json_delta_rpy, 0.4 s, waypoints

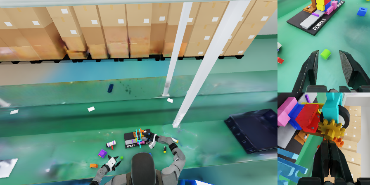R 332 -45 114, 41 85 -34, 13 31 94, 0. L 172 183 66, 56 -67 -49, -78 -63 -5, 35. Camera -47 25 1129, 66 -4 -75, -7 -100 -1

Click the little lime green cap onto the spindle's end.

{"left": {"position": {"x": 6.3, "y": 7.4, "z": -9.6}, "rotation": {"roll": 3.0, "pitch": 5.1, "yaw": -18.1}, "grip": 0.43}}
